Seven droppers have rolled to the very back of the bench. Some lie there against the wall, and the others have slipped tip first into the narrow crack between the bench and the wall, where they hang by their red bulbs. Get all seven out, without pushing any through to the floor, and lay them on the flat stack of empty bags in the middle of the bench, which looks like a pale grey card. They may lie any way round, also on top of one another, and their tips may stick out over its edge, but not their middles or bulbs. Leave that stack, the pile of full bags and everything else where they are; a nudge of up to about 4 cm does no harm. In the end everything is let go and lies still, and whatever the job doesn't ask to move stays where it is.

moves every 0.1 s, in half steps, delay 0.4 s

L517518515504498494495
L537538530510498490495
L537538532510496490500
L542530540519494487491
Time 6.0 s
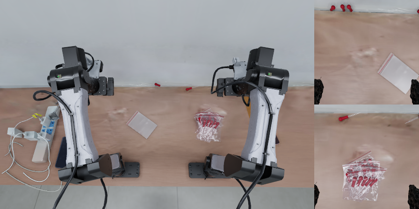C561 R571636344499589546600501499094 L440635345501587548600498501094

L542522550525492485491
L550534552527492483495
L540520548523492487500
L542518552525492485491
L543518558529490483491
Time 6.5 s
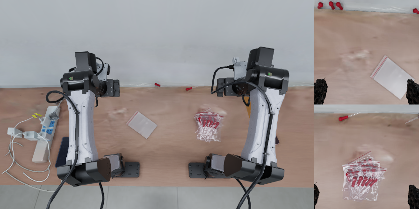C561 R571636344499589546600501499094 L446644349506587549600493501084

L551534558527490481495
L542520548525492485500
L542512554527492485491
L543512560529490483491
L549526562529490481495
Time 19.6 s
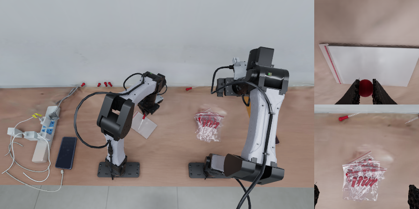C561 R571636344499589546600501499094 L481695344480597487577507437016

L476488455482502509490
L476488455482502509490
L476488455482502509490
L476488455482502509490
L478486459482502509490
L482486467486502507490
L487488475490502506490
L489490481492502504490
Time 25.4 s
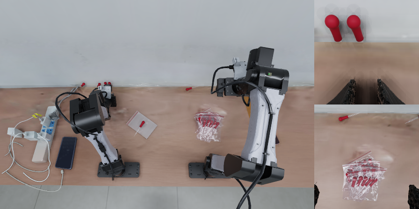C561 R571636344499589546600501499094 L426708386501552585600500499026

L494468544520502499500
L492472542520500497500
L492476540518500497500
L494476536516500497500
L497476530514502497500
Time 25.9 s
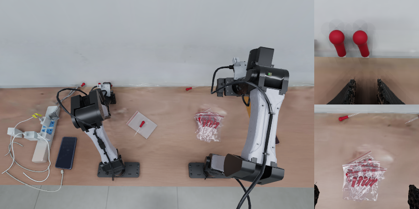C561 R571636344499589546600501499094 L424708392500547588600500500026

L499476524514502499500
L499476524514502499500
L499476522514502499500
L499476522514502499500
L499476522512502499500
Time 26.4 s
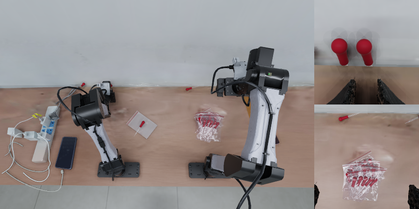C561 R571636344499589546600501499094 L423708394500545590600500501026

L499476522512502499500
L499476522512502499500
L499476522512502497500
L499476522512502497500
L499478520512502499500
L501478518512502499500
L501478518512502499500
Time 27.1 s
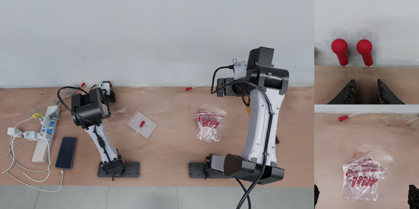C561 R571636344499589546600501499094 L423708395500544590600500501026

L499478518512502499500
L501478518512502499500
L499478518512502499500
L501478518512502499500
L501478518512502499500
L501478516510502498500
L499478516510502498500
L501478516510502498500
L501478516510502498500
L501478516510502498500
L501478516510502498500
L501478516510502498500
L501478524510502498500
L501480528510502500500
L501484526508502500500
L501488522506502500500
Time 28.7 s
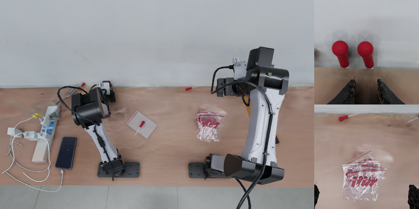C561 R571636344499589546600501499094 L423708395499544590600499501026

L501490520
L501490522
L501494516
L500498508
hold
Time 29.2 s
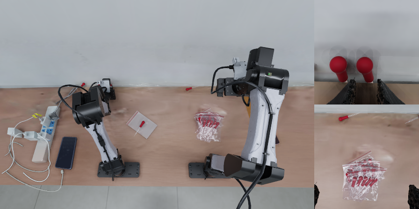C561 R571636344499589546600501499094 L423706399500541591600499500026

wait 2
L498508502
L498514504
L498512504
L498508508
L497500512
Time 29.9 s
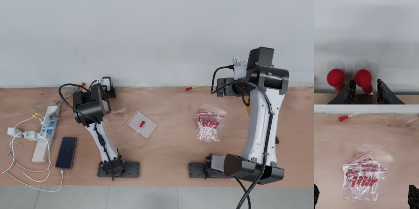C561 R571636344499589546600501499094 L423705402501539592600499500026

L500500510
L500500506
hold
hold
L500500502502500500481
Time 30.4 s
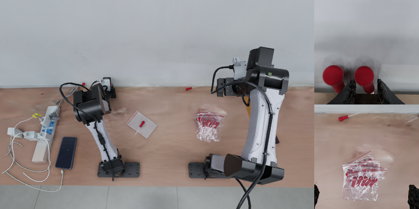C561 R571636344499589546600501499094 L423708403501540591600498500026

L500500502502500500481
L500500500502500500492
L498500502502498500493
L498500500502498500493
L500500500502500500493
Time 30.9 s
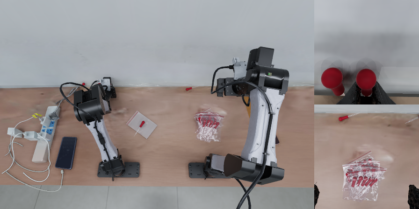C561 R571636344499589546600501499094 L423708403501540592600498499014

L500482500
L500464498
L502438496
L504414494
L504380494
L504368490
L505378488
L505388488
L504428490
